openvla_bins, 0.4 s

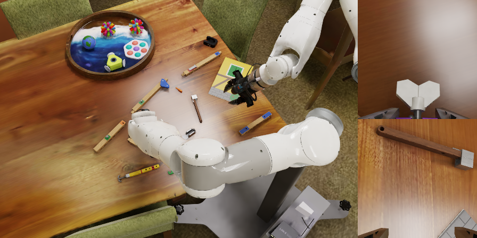R 198 -90 1321, -50 28 82, -38 -92 8, 43. L -115 61 1293, -4 10 99, 99 -12 6, 24. Camera 1204, 0 -51 -86

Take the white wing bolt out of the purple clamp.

123 132 127 128 124 128 135 134 125 130 130 135 137 0
